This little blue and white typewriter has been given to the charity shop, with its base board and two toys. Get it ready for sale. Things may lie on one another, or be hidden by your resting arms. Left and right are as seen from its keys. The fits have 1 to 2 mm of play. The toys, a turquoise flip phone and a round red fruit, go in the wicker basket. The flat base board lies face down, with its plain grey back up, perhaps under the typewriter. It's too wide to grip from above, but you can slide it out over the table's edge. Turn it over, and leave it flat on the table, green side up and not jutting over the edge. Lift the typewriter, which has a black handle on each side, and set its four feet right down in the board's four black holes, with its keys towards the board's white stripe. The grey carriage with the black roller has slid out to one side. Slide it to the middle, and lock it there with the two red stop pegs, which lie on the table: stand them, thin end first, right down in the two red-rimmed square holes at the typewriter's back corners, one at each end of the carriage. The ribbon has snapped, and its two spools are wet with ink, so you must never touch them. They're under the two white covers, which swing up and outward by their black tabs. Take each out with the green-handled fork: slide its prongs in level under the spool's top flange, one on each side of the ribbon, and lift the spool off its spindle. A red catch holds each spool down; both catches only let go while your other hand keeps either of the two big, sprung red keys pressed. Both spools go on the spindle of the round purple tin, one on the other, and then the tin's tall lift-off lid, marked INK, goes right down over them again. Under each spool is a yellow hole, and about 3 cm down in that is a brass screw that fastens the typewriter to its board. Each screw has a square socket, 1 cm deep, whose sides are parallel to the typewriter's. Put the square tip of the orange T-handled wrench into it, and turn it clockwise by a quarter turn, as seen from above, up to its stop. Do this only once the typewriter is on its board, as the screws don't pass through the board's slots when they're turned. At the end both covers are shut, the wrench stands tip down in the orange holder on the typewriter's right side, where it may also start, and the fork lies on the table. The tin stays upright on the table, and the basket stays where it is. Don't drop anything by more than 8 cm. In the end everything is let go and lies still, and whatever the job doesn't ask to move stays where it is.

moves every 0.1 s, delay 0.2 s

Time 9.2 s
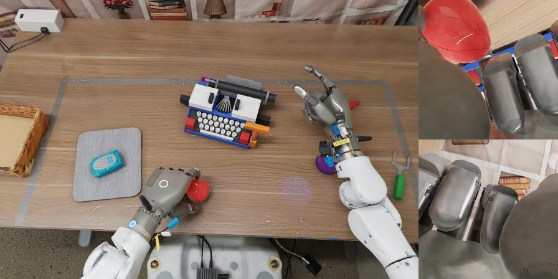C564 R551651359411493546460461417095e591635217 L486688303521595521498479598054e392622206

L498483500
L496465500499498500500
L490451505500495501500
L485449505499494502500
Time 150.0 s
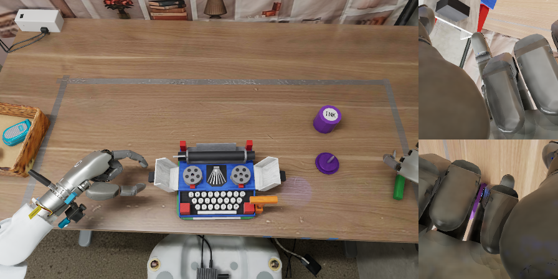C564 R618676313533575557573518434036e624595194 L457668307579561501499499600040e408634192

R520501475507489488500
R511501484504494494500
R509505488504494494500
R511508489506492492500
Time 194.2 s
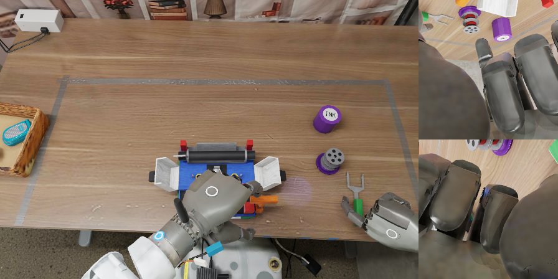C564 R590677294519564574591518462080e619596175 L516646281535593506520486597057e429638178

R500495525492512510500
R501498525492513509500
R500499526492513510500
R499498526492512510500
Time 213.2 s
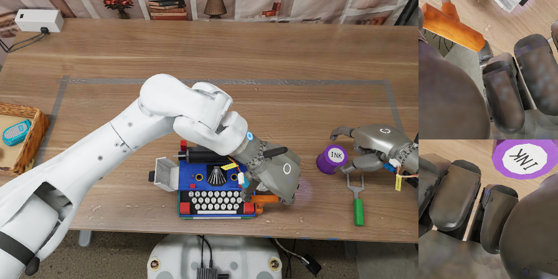C564 R579675322482598504496503400075e614616198 L526661294490599513600510501057e429608270

R480489471506494503500 L495477504501494500490e484489503
R479493469505494504500 L493480504501494500490e483491501
R479493469506493504500 L491485505501492500490
R479494470506493504500 L491489505501490500490
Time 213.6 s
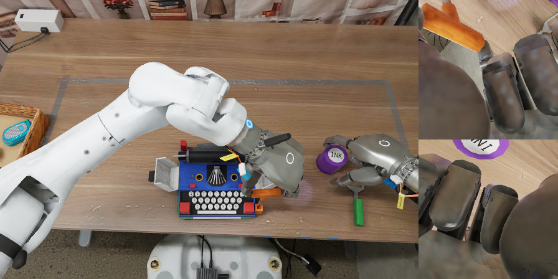C564 R570669312476597510505512401077e613615188 L524651295490599512599509507057e425605271

R479494469506493504500 L490492505500488500490
R487497480503496502500 L494494502500493500490
R487496480503496502500 L493496502500493500490
R483493476506495503500 L491496504500490499490
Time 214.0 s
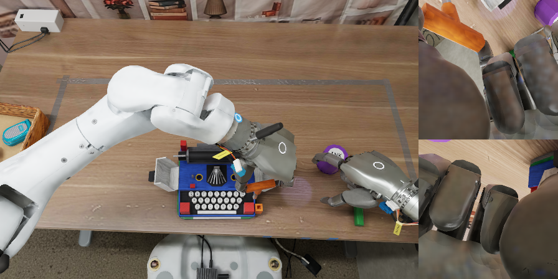C564 R562667301470594515513520403077e611614179 L521648297488599512597510521057e418605268

R478493470506493504500 L489496506500487499490
R486497480503496503500 L493497503500492500490
R487496481504496503500 L493498502500493500490
R483493476506494503500 L491498504500489500490
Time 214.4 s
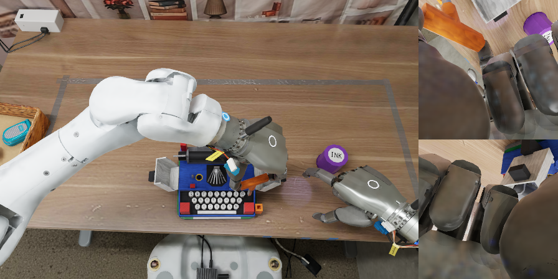C564 R555665292465591520519528406077e608614173 L517646299487599510594510534057e413607264

R478493470506493504500 L488499505500487500490
R486496481503496502500 L494499502500493499490
R486496481503496502500 L494499502500493500490
R482493476505494503500 L491499504500489500490
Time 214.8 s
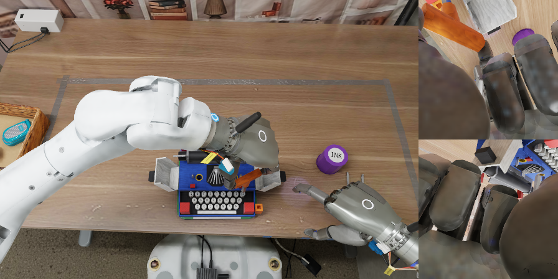C564 R548662284459588524525536410077e606613167 L514646300485599508588509546057e409609260

R478492470506493505500 L489500504500487500490
R487495482504496503500 L493500502500492500490
R496499493 L491500502500490499490e488499491
L486499506500484499490e485500487
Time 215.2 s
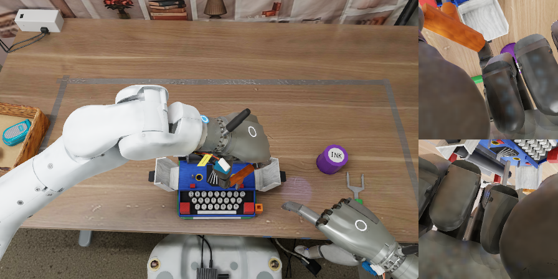C564 R541660275453584527530544415077e603613164 L511646301484599505581510558057e406610256

L482501506500481500490
L484500504500482500490
L484500504500482500490
L484500505500481500490
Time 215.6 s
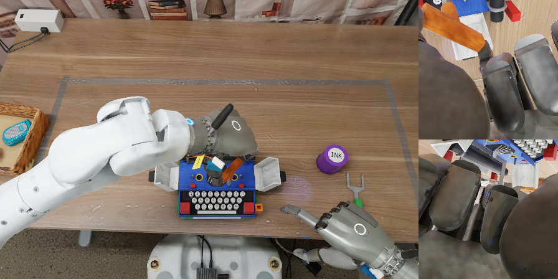C564 R541660275453584527530544415077e603613163 L504646304484599501564510576057e402611252

L485500504500481500490e493500492
L486500503500482499490e494498495
L484501504500482500490
L484501504500482500490
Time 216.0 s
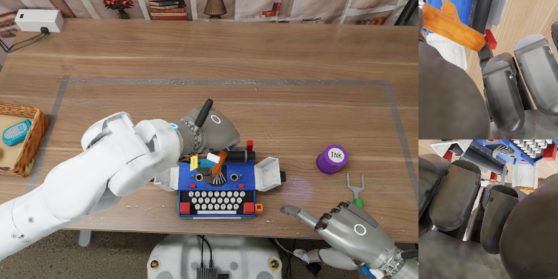C564 R541660275453584527530544415077e603613163 L497646307484599497540509591057e400613248

L488504502499483499490
L492506501499486499490e501498504
L495506500499490499490e499493506
L496505501500493500490
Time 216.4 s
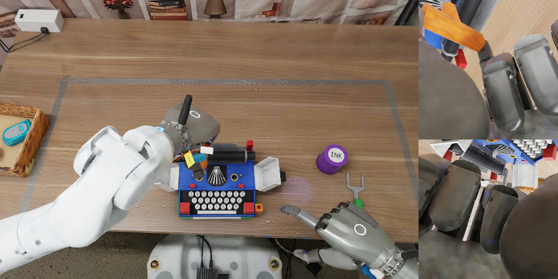C564 R541660275453584527530544415077e603613163 L491647309485599493516510598057e400614247

L497506500500494500490
L498507500500495500490
L498508500500495500490e500495506
L498508500499494500490e500492508
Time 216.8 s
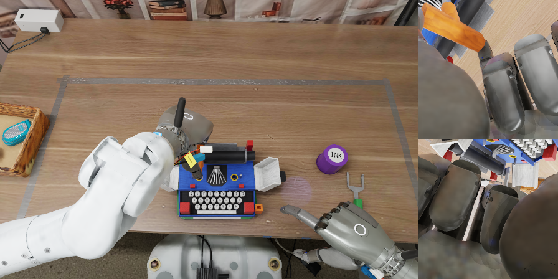C564 R541660275453584527530544415077e603613163 L489649310486599492507509599057e400613248

L497505501500495501490
L499503501
hold
hold
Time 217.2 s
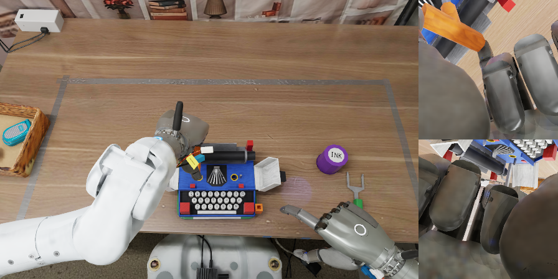C564 R541660275453584527530544415077e603613163 L488652310486599491500510600057e401613250

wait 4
L500504500501501500490
L501507500
L499508497
L499504498e497494504
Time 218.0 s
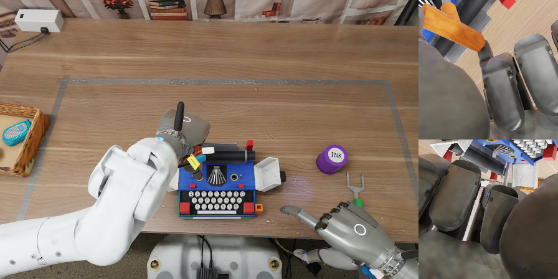C564 R541660275453584527530544415077e603613163 L489652310486599492501508600057e401612250

Le497493505
L499502500
L500506500
L499506499
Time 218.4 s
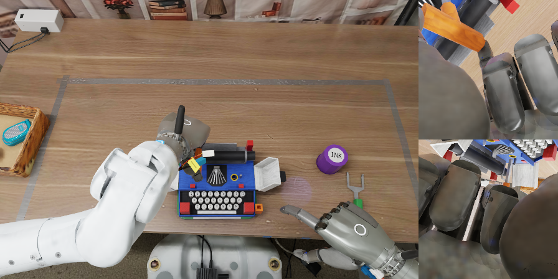C564 R541660275453584527530544415077e603613163 L489654310486599492501509600057e400612250

L499507499e497494503
L499507499e497492504
L498504500
L499502500
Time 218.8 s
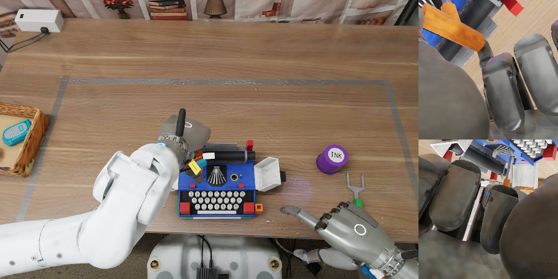C564 R541660275453584527530544415077e603613163 L489656310486599491501509600057e400611250

hold
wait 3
L499504500
L499508500
L499511500
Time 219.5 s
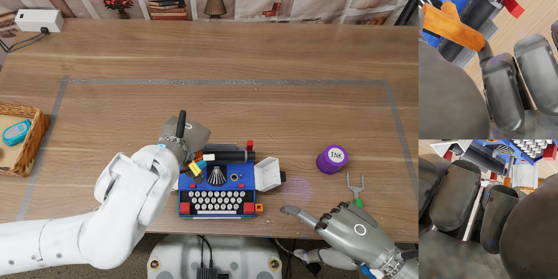C564 R541660275453584527530544415077e603613163 L489657310486599492501509600057e399610250

L500510499
L500508499e499495503
L500507499e498494504
L499506500
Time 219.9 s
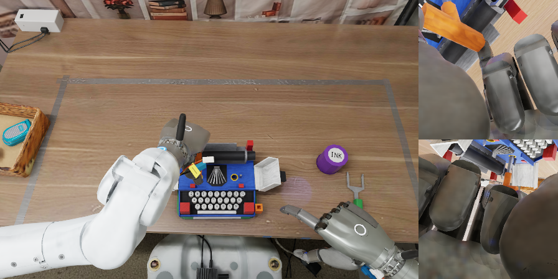C564 R541660275453584527530544415077e603613163 L489661310486599491501509600057e399611250

L499506500
L499507499
L499505499
L499504499
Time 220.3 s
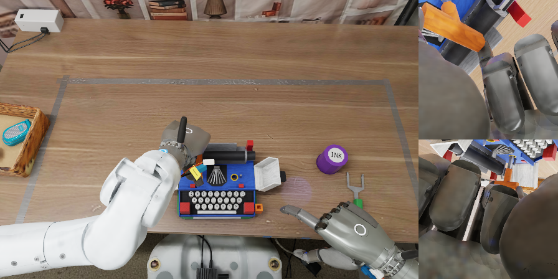C564 R541660275453584527530544415077e603613163 L489662310486599492501508600057e399610250

L499503500
hold
hold
hold
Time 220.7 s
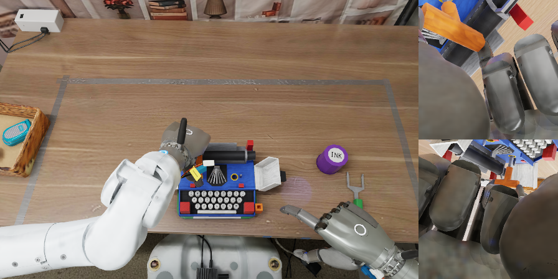C564 R541660275453584527530544415077e603613163 L489663310486599492501509600057e398610250

hold
L498502500499501499490
L497504500499501498490
L497502501499508498490
L498501501500516499490
L496500501500519500490
L496500501500519501490
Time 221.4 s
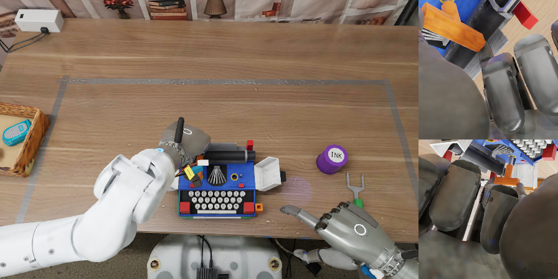C564 R541660275453584527530544415077e603613163 L489664310488599492514509599057e394607247

L496500502500519501490
L497500503500519501490
L497500503500519501490
L496500503500518501490
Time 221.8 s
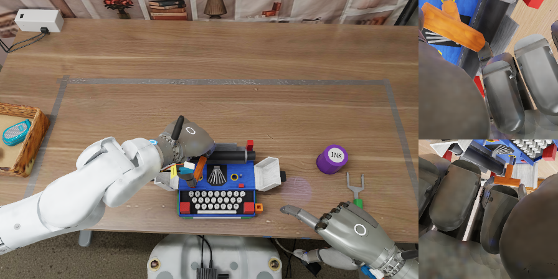C564 R541660275453584527530544415077e603613163 L489664311486599497542509590057e388600246

L496500503500518500490
L497500503500519500490
L497500504500519501490
L498500504500519501490
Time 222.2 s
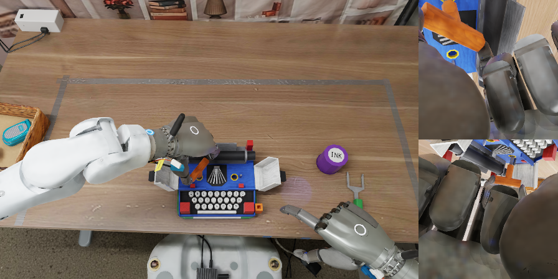C564 R541660275453584527530544415077e603613163 L488664311486599501565509575057e388595248

L499500504500519501490
L499500504500519501490
L499500504500519501490
L499500504500519500490
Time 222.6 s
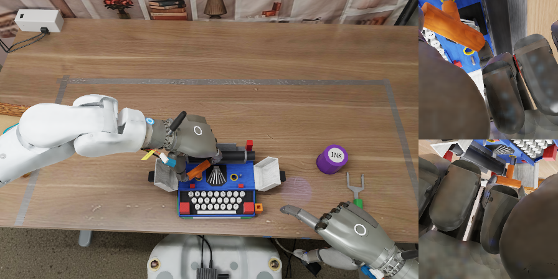C564 R541660275453584527530544415077e603613163 L488664311486599505584509553057e392593255

L499500504500519500490
L500500504500519501490
L500500504500519501490
L500500504500519501490
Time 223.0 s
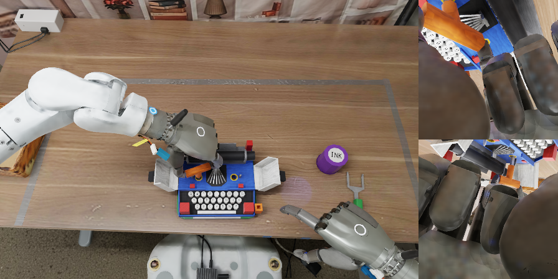C564 R541660275453584527530544415077e603613163 L489664311488599509596509527057e400592264

L501500504501518501490
L501500504501518501490
L501500504500519500490
L501500504500519500490e528469522
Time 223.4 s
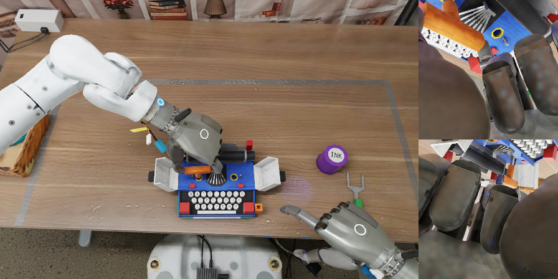C564 R541660275453584527530544415077e603613163 L489664312491599512600509499057e411588273

L501500502500512501490e517476514
L500500501501506502490e509488507
hold
hold
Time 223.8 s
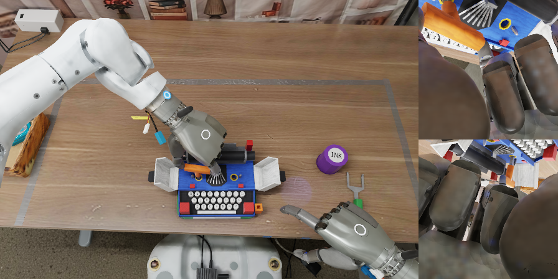C564 R541660275453584527530544415077e603613163 L489664312493599513598509483057e419583278

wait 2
R500501501499501499500 L499500501501496500490
R501502502 L499500501501491500490
R502502502499502498500 L498500501501489499490
R503503502499503498500 L498500501501490499490e479491493
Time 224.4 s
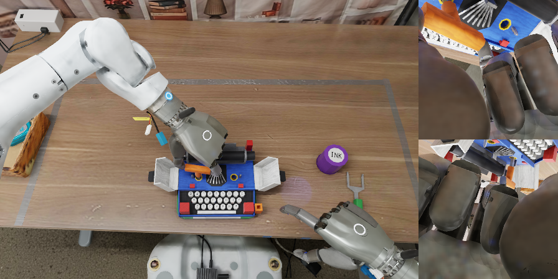C564 R541660275454585527530543415077e603613162 L489664312492599513599510489057e417582278

R502502502499502498500 L499494501500494500490e486483497
R502503502499502498500 L498488500
R502503502499502498500 L499476500
R502503502499502497500 L499468500
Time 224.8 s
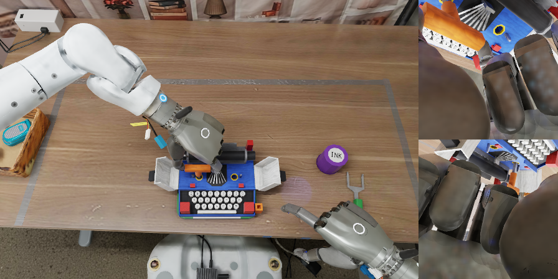C564 R542661276457586527528541413077e602613161 L489662313491599513600510498057e411579276

R502502502 L503468501501495499490e488473497
L505474500501490500490e482475493
L503486499501486501490
L506495498500483500490
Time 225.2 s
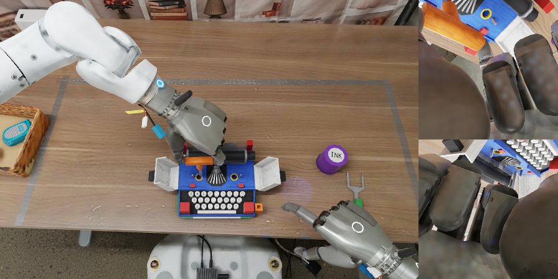C564 R542662276460587527528540413077e602613161 L490650313490599512599509506057e407572274

L507499496499482500490
L509500495499482500490
L510500495500481500490
L510500494500481499490
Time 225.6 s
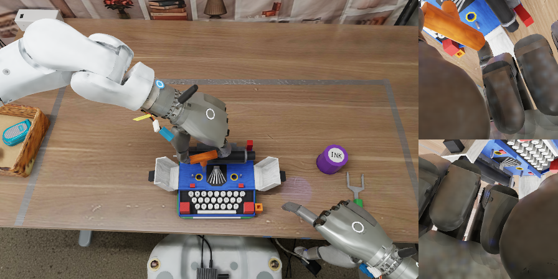C564 R542662276460588527528540413077e602613161 L493649313486599510594510532057e399570269

L510500492499482499490
L511500493499482499490
L512500493499482499490
L511500493499481499490
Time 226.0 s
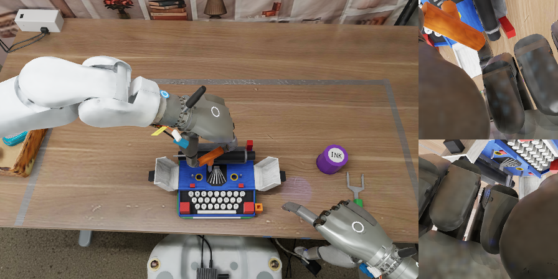C564 R542662276460588527528540413077e602613161 L497649313484599506582510557057e393572264

L512499493500481499490
L512499493500482499490
L513499493499482499490
L514499494499482499490
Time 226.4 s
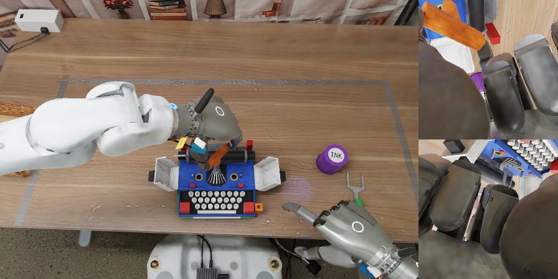C564 R542662276460588527528540413077e602613161 L500649313483599502562509578057e393575263

L514499494500482499490e516517512
L514500493500483499490e521518514
L515501492499482499490
L515500493499482499490
